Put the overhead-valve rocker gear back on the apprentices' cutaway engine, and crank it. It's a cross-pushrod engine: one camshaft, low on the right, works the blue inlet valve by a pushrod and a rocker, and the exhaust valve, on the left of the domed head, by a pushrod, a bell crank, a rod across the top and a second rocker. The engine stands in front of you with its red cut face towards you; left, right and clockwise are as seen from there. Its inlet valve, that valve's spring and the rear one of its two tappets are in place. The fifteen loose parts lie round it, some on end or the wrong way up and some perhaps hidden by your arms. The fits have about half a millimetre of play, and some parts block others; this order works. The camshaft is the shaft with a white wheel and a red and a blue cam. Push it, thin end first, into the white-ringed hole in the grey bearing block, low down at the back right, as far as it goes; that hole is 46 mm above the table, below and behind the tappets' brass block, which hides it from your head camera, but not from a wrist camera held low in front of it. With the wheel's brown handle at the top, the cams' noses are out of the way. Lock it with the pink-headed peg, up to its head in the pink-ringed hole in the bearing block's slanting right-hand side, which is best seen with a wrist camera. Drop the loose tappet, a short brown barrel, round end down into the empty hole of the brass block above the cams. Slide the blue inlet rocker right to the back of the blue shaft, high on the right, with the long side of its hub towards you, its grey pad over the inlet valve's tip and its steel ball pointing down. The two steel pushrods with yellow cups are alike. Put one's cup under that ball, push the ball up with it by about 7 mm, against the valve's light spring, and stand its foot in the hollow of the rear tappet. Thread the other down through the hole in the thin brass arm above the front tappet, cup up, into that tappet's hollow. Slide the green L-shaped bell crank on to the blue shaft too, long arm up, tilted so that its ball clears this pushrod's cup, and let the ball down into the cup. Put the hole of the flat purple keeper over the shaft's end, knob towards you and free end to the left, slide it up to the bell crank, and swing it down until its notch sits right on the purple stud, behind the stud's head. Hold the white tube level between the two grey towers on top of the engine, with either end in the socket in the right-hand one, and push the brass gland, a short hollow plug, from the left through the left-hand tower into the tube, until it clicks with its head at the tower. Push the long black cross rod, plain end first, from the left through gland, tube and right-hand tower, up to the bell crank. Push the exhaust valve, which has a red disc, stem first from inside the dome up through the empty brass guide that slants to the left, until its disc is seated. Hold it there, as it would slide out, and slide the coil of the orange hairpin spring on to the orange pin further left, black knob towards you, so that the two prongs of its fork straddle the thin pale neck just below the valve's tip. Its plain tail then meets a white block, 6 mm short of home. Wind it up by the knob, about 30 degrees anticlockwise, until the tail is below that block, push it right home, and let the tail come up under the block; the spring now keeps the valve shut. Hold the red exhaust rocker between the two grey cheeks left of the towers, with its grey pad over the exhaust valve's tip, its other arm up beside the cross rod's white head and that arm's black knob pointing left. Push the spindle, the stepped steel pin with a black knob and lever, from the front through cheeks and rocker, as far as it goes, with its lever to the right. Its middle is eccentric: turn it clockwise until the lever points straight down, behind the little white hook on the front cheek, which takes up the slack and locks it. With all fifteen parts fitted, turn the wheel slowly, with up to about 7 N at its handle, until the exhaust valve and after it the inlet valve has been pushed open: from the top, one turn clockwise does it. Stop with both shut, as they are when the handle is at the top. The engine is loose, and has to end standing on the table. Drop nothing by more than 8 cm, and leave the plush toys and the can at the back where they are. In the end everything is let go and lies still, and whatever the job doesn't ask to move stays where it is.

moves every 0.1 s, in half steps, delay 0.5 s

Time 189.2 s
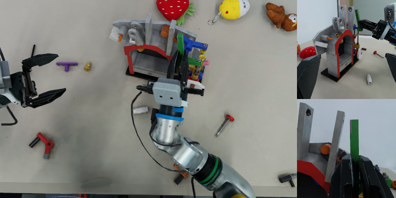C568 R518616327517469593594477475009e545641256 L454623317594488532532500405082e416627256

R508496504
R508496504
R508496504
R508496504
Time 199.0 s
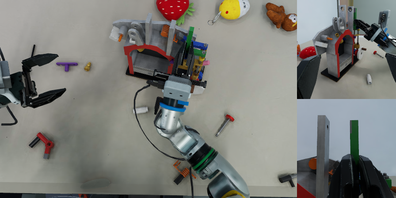C568 R522615331522451584596499474009e542641259 L454623317594488532532500405082e416627256

R500500500500500500514
R500500500500500500508
R498500500500498500505
R492500500
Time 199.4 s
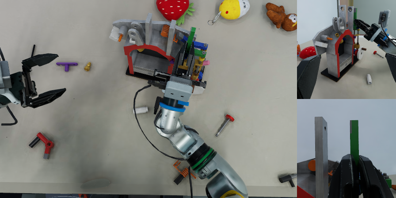C568 R522615331523450584597501474009e542641259 L454623317594488532532500405082e416627256

R492500500
R494500500
R492506490
R491510482
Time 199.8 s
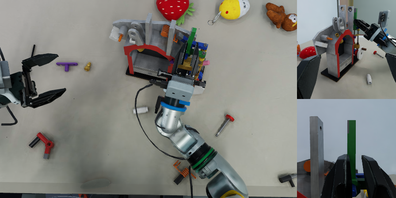C568 R523615331525450583596501472018e542641259 L454623317594488532532500405082e416627256

R493512476
R493506482
R495504486
R495506486
R495508482
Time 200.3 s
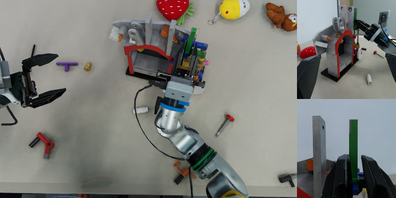C568 R522616330523451584596501474018e542641258 L454623317594488532532500405082e416627256

R495508482
R493508482
R495504488
R498502492
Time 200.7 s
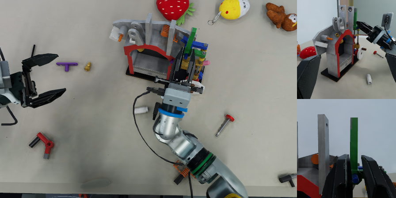C568 R521617328523451584597501474018e542642256 L454623317594488532532500405082e416627256

R498500496
R498500496
R498500496
R498500496
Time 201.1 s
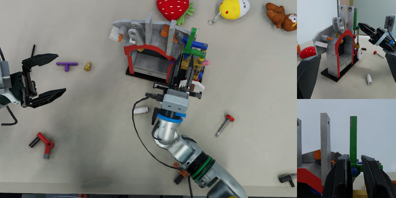C568 R521619326523451584597500474018e542643255 L454623317594488532532500405082e416627256

hold
hold
hold
hold
R499500488492486496520 L494514506494486504494
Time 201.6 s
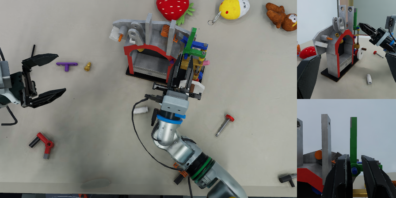C568 R521619325523450584597501474018e542643255 L454623317594488532532500405082e416627256

R499500476484472495520 L489530513488472509494
R496498468480460497525 L487538517485464511491
R490494468478456499515 L489534521487462511494
R492494468478456499522 L489534521487462511493
R494492468478458499515 L487534519487462513495
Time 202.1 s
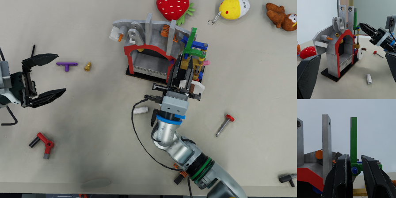C568 R521619325522450584597500474022e543643254 L454623317594488533533499406081e416627256

R494492466480458499522 L487536519487462513493
R496492466480458499515 L487536519487462513495
R498492466480458499510 L485538519487462513493
R498490466478460501500 L485538519487460513495
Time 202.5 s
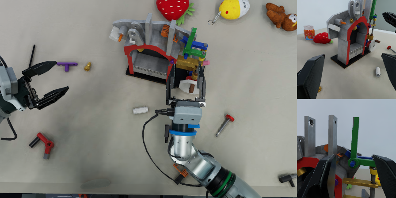C568 R520619319498463593600494499057e555638246 L451632320584499555555492417070e413627249

R498488466480460501500 L485540519485460513493
R498488466480460501500 L487544517485462513495
R501488480488474503500 L485548515483462513493
R502488492496490504500 L485548513483462513495
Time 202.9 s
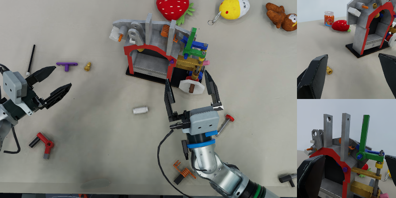C568 R520620312473476593596492525079e565627239 L448639323568511572573489433062e412626245

R504490502 L487546513483462513500
R504496502 L487546513483462513500
R506498504 L487544513485464513500
R506498504 L488540509487468513500e523530513
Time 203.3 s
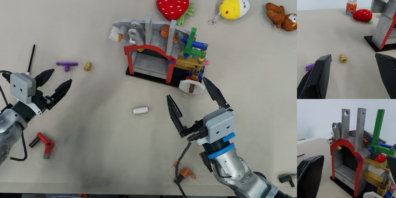C568 R519619306452489587588495548080e571615235 L445646326547522585588490454054e412627244

R506500502 L490534506489474511500e523526511
R504500502 L492520504492484508500
L492512504496488506500
L494516502494488506500
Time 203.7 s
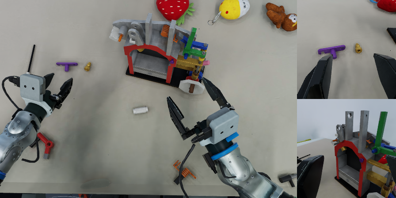C568 R519618306452488587587496548080e572613234 L443653329525534591597492476052e414630246

L494518504494486506500
L494518506494486506500
L494520504494486506500
L496516502496490504500
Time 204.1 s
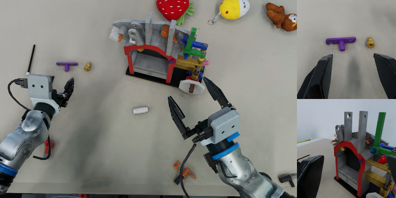C568 R519618306452487587588497548080e572613234 L442657330512540591599496489052e417634248

L498508500498494504500
hold
hold
L504500502
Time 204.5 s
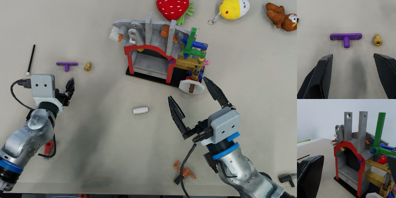C568 R519618306452487587588497548080e572613234 L441659331504543590600497496052e419635249

L504500502
hold
hold
hold
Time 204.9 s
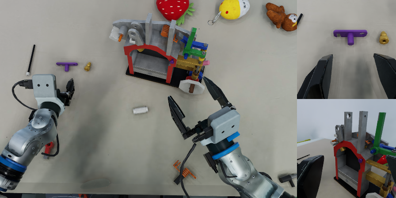C568 R519618306452488587588496548080e572613234 L440661331500544590600499500052e420636250

L501510518500500500479
L500518534500500500479
L498520536500500500488
L496520530
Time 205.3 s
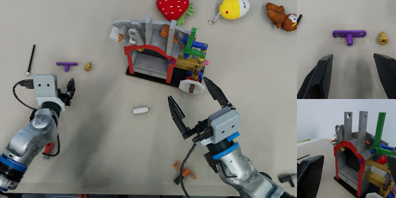C568 R519618306452488587588496548080e572613234 L440661331500544590600500500052e420636250

L497516524
L497514522
L497512518
L499508516
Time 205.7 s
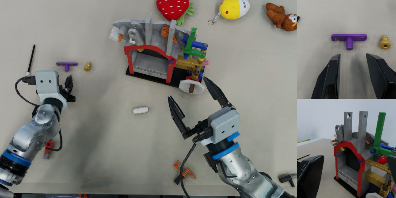C568 R519618306452488587588496548080e572613234 L441662335500543590600499501032e422637253

L501506516
L501506516
L501506516
L500504510
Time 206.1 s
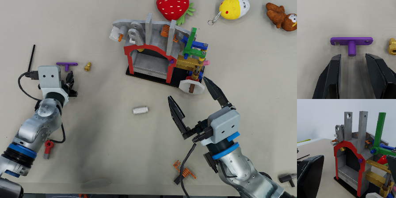C568 R519618306452488587588496548080e572613234 L440665339500544590600500501031e425637256

L502502506502502500470
L502498502502502500470
L504498502502502500485
L504500502500502500491
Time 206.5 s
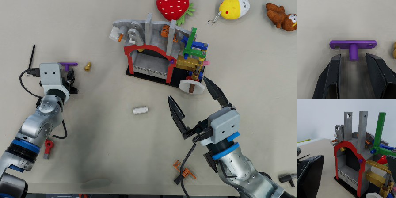C568 R519618306452488587588496548080e572613234 L440667342499544590600500501031e427637258

L504500502500500500491
L502500500500500500491
hold
hold
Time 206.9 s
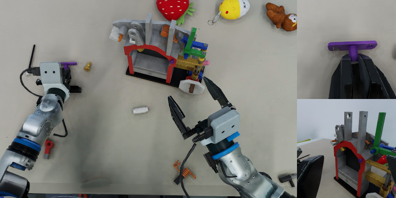C568 R519618306452488587588496548080e572613234 L440667343499544590600500501010e427637259

hold
hold
R527508489498494498500
R553516477498488498500
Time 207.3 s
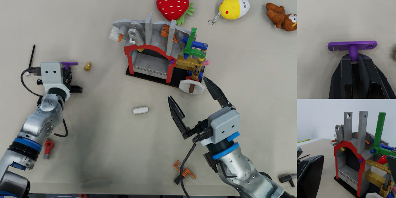C568 R519618306452488587588496548080e572612234 L440667343500543590600500500010e427638259

R569516475500486500500
R551500483504488504500
R545498486504490502500
R541502486502492502500
R541506486502494500500
R536506490502494500500
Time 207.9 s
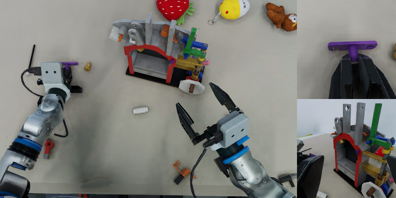C568 R526622303447492584585496553080e572607232 L440667343500543590600500500010e427638259

R530506491
R526506493498498500500
R522506493
R522506495500498500500
